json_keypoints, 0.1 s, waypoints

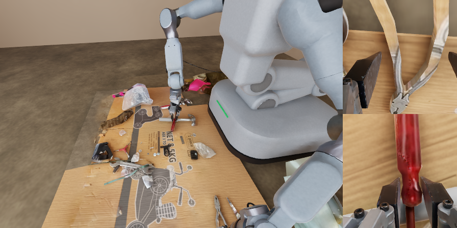R 291 -151 17, 7 18 -98, 93 -37 0, 22. L 219 513 27, 5 -26 -96, 100 5 4, 65. Camera 457 643 796, -14 -74 -66, -98 18 0
{"right": {"points": [282.6, -172.6, 134.9, 271.5, -142.8, 17.3, 310.3, -158.5, 17.1]}, "left": {"points": [213.3, 544.4, 142.5, 261.5, 515.3, 28.3, 176.3, 511.1, 25.3]}}

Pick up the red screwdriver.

{"right": {"points": [282.3, -171.8, 135.1, 279.0, -145.7, 17.4, 301.1, -154.6, 17.3]}, "left": {"points": [214.3, 543.9, 144.5, 263.5, 514.9, 30.6, 177.9, 510.6, 27.0]}}
